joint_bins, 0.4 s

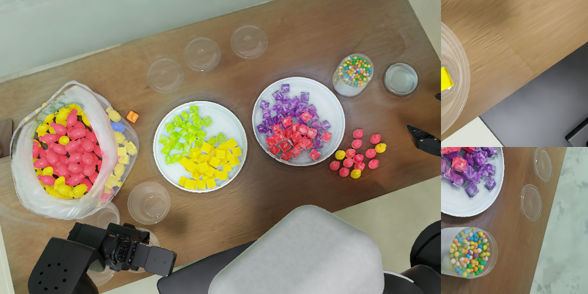R joints 31 -7 -61 -138 -2 44 78, 267 -453 204, 77 29 -57, 34 -94 -2, 92. L joints -47 75 -81 -138 -19 25 -70, 244 204 69, -11 -14 -98, -77 64 0, 27. Camera 165 47 1105, 21 -9 -97, -41 -91 0

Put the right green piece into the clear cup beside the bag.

128 128 128 128 128 128 128 255 125 132 132 124 132 128 124 73
